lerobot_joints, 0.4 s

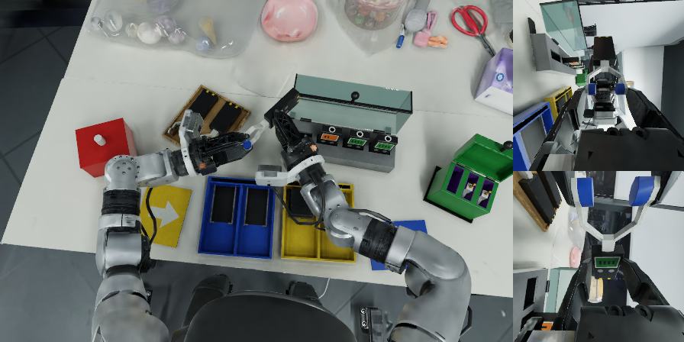R joints -67 -38 81 -4 -18 35 -21, 395 22 150, 81 58 3, -8 6 99, 40. L joints -42 34 8 39 -93 78 -26, 343 75 141, 41 -91 9, -10 5 99, 54. Camera 94 17 692, 34 5 -94, 15 -99 0
{"right_j1.pos": -67.4, "right_j2.pos": -38.1, "right_j3.pos": 81.0, "right_j4.pos": -3.9, "right_j5.pos": -18.4, "right_j6.pos": 34.8, "right_j7.pos": -21.3, "right_grip.pos": 47, "left_j1.pos": -41.7, "left_j2.pos": 33.9, "left_j3.pos": 7.5, "left_j4.pos": 39.2, "left_j5.pos": -93.1, "left_j6.pos": 77.7, "left_j7.pos": -26.2, "left_grip.pos": 63}

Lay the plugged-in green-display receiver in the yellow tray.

{"right_j1.pos": -67.5, "right_j2.pos": -38.1, "right_j3.pos": 81.1, "right_j4.pos": -3.9, "right_j5.pos": -18.3, "right_j6.pos": 34.6, "right_j7.pos": -21.4, "right_grip.pos": 34, "left_j1.pos": -42.0, "left_j2.pos": 34.1, "left_j3.pos": 7.2, "left_j4.pos": 39.7, "left_j5.pos": -93.3, "left_j6.pos": 77.7, "left_j7.pos": -25.8, "left_grip.pos": 80}
